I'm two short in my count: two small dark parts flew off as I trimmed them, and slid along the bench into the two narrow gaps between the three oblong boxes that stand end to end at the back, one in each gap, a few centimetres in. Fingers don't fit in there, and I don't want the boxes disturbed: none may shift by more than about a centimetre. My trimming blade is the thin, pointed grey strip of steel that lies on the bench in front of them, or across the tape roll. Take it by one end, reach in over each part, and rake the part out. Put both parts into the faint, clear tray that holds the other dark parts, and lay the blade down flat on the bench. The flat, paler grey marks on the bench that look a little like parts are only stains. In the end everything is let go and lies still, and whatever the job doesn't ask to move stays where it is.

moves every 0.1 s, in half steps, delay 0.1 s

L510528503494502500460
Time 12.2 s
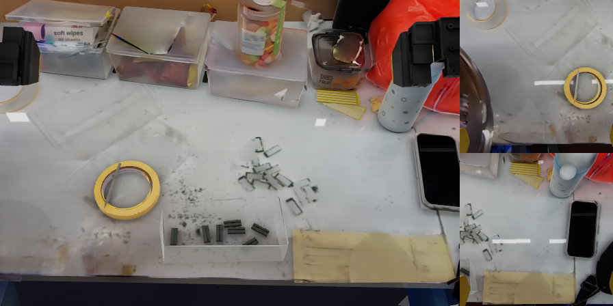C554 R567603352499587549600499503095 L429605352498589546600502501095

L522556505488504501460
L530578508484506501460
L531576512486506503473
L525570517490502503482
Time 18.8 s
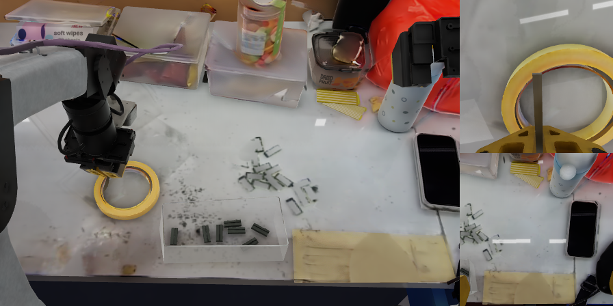C554 R567603352499587549600499503095 L454669357500600500599500485004

L498488492
L498490496
L498490498
L500492500
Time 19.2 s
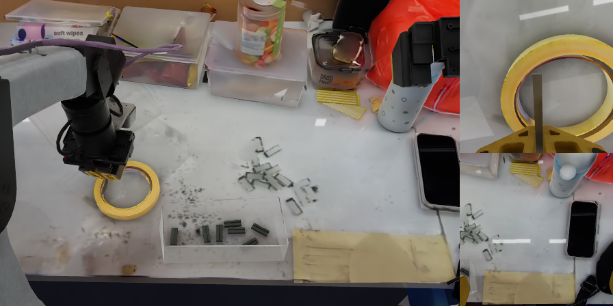C554 R567603352499587549600499503095 L454669355499600498599500485004

L500496502
hold
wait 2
L502500502500536500498
L500500502500570500497
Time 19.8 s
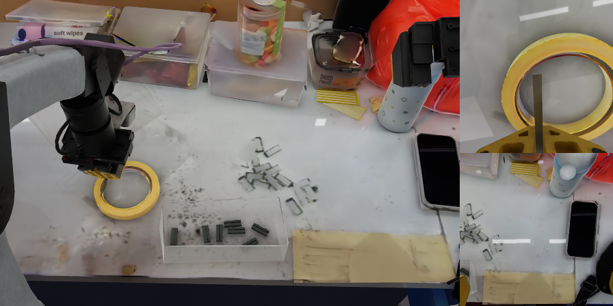C554 R567603352499587549600499503095 L454668355499600499599500483003

L500500502500610500498
L500500502500636500498
L500500502500648500498
L500500502500648500498
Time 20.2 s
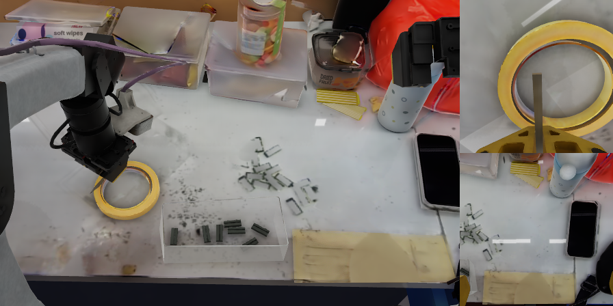C554 R567603352499587549600499503095 L453668355499600499580500440004

L515500517500624500498
L530500532500602500498
L549504551500578500498
L561516555496564502498
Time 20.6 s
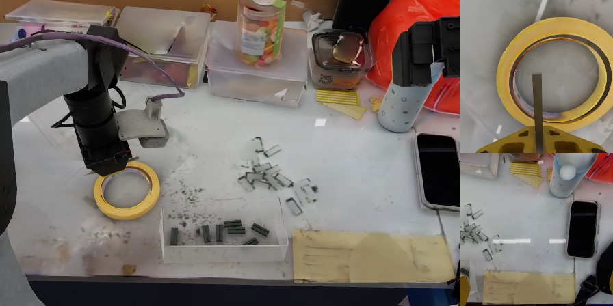C554 R567603352499587549600499503095 L456666359500600502533502406004

L558522549492550504498
L556524547492544504498
L554524547492540504498
L558526549492540504498
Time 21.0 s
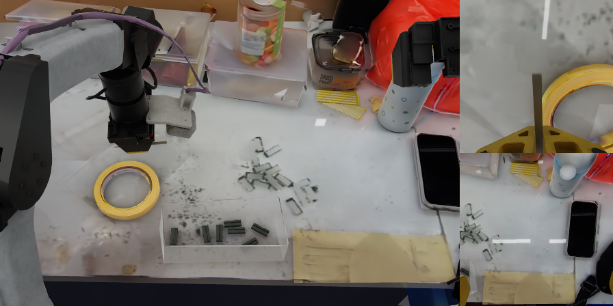C554 R567603352499587549600499503095 L466666370501600504508504400004

L541528528490530503498
L541532528490532503498
L542536530488534505498
L550538541490536503498
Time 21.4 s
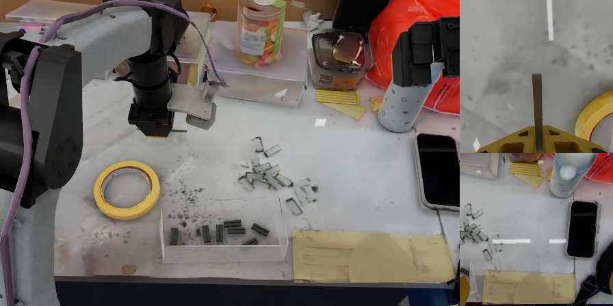C554 R567603352499587549600499503095 L474666378501600504491504400004

L552546539490544503498
L547550528490550505498
L535554520490556505498
L526556509490558505498
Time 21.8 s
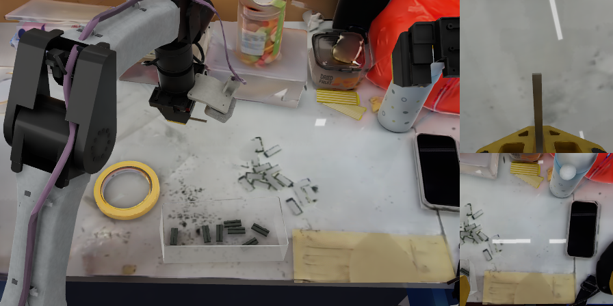C554 R567603352499587549600499503095 L483669388502600505471505404004

L514556499488560505498
L506552494490562505498
L504548492490556505498
L503546490492550504498
